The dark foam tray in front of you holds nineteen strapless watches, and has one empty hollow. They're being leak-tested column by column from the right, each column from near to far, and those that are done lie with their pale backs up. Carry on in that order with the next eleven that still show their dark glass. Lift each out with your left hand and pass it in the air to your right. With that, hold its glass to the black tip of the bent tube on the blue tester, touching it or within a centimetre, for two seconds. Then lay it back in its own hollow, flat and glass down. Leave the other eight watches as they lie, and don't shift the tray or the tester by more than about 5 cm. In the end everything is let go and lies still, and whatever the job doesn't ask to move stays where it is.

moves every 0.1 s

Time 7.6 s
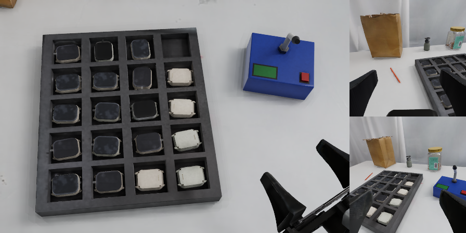C565 R549631295446515583584515552100 L430630300506516599600504493100

L503499501497502502460
L505498502495503503460
L513494507489508508460
L520490510484512512476
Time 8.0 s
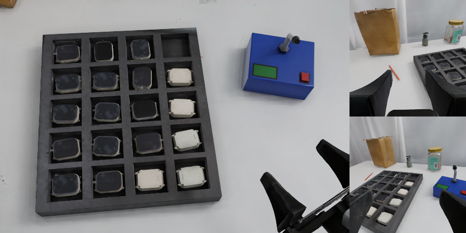C565 R549631295446515583584515552100 L432630302510525596599509488048

L529489515480517516489
L535491519477520518500
L541496521477523519500
L546500522477525519500
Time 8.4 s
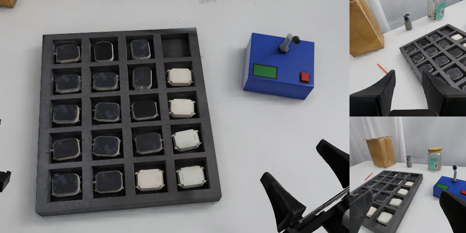C565 R549631295446515583584515552100 L443628308522552583590522462042

L553506521477528518500
L558510520477529517500
L561517517479530516500
L563522514480530515500
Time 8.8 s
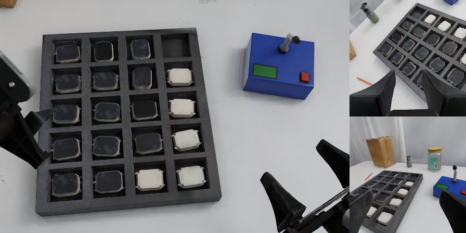C565 R549631295446515583584515552100 L462632315532576556567524430042

L565529509480531513500
L566535505480531512500
L566541499481532510500
L565546495482531509500
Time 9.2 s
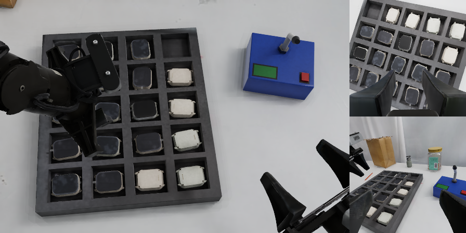C565 R549631295446515583584515552100 L483646317534591525535512407042

L555551492485527506500
L546554490487523504500
L529544491492514502500
L516533495497507500500
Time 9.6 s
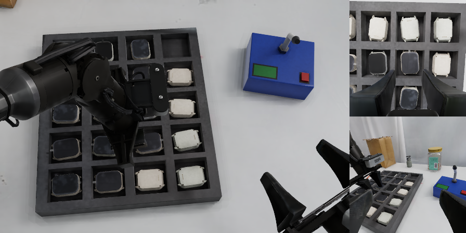C565 R549631295446515583584515552100 L496663314531595503512500401042

L509516500
L504508500
L503504498
L502503496
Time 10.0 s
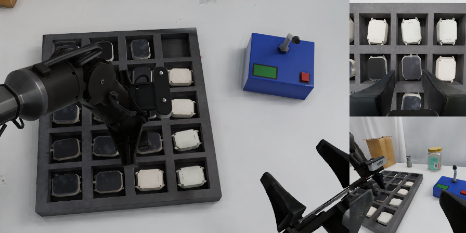C565 R549631295446515583584515552100 L497665315533594504511501401042

L501503496
L502503496
L501503497
L501502498
hold
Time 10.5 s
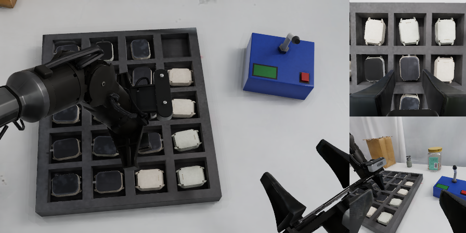C565 R549631295446515583584515552100 L497666314533594504511500401042

hold
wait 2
L500504500
L501507499499500500500
L501510499
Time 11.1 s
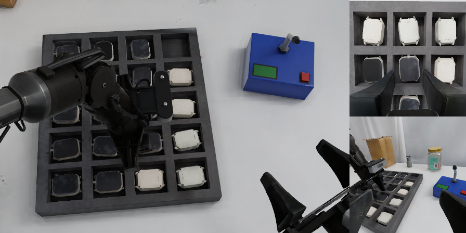C565 R549631295446515583584515552100 L497667314533594503511499401042

L501510499
L500508500
L500506500
L500505500
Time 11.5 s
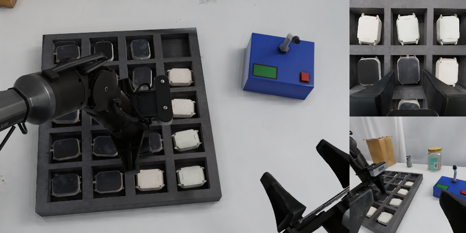C565 R549631295446515583584515552100 L497670314533594503511499401042

L500505500
L500505500
L500505500
L500505500
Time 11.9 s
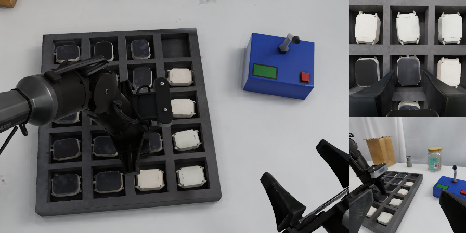C565 R549631295446515583584515552100 L497672314533594503511499401042

L500505500
L500504500
L500504500
L500503500
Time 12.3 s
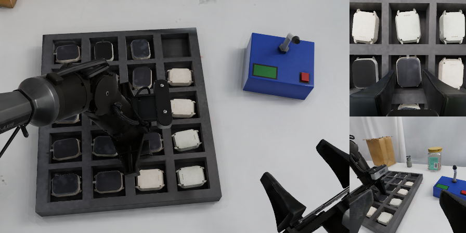C565 R549631295446515583584515552100 L497673314533594503511499401042

hold
hold
hold
hold
L500500499500500500487
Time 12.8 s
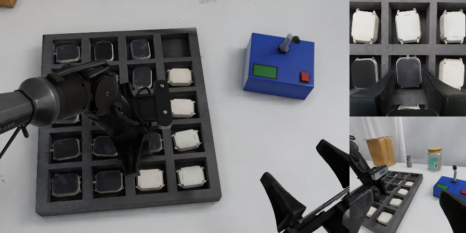C565 R549631295446515583584515552100 L497673314533594503511499401040

L500500499500500500487
L500500500500499500491
L500500500500499500491
L500500500500500500491
L500491500
L500483500
R500500501496501502460 L500468500
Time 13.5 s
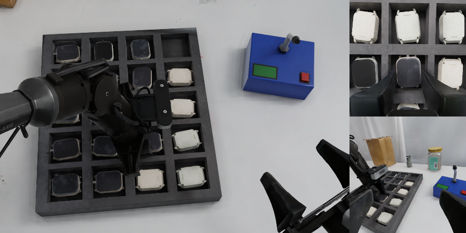C565 R549631295446515583584515552093 L497672313533594502512499401038

R500501502491502503460 L501455501
R498502504479504508468 L506453502495489495490
R496501507470507512487 L509457500488478491490
R491499509462509518500 L514465500479466487490
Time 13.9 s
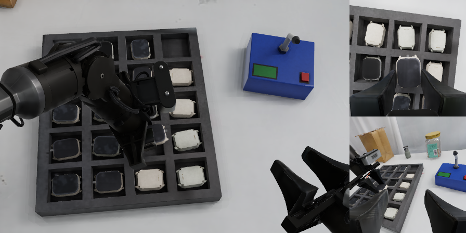C565 R548633296448530580585533542054 L500660312537593499524489404038

R487498510457510521500 L517469502474458484490
R482497512456511524500 L520469505470455482490
R478495514455511525500 L521469508469454481490
R474492518457511527500 L521467512468455480490
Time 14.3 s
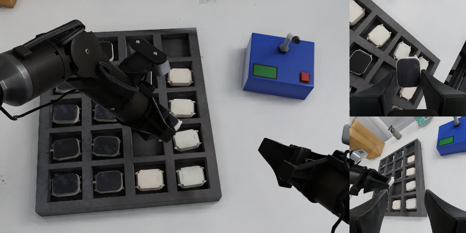C565 R543633300448555566575566504054 L506652314555583495562455436038

R470489521458510528500 L520467514466457480490
R469485527460510530500 L519465519465458479490
R470483532460511532500 L517464522463459479490
R471479540463510533500 L515462526462461478490
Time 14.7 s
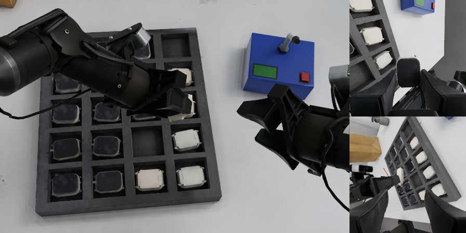C565 R533629309436562545548579461054 L512643320574567497567426493038

R473477546465510535500 L512460529462462477490
R477477553467510536500 L509458532461464476490
R480478559469510537500 L506456535461465475490
R480482555476508532500 L502456535463469474490
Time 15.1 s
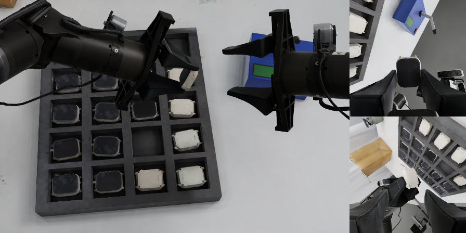C565 R525624327420549534512569428054 L514633330587548508537423551038

R479488550481506527500 L499456535465472474490
R478495533489503517500 L498463528474480479490
R477500520495501509500 L497470521482487484490
R483499508499499505500 L498479511491494490490
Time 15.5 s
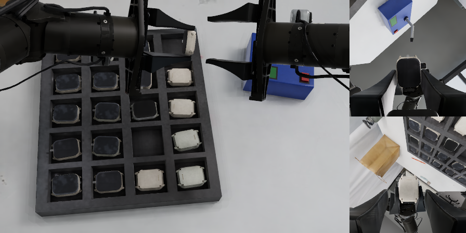C565 R519624337414539532497559419054 L513625339592534519507437578038

R491498505 L499485506496498494490
R497496504 L500488503499500496490
R499496504 L500489502501501497490
R499497503 L499489502501501497490
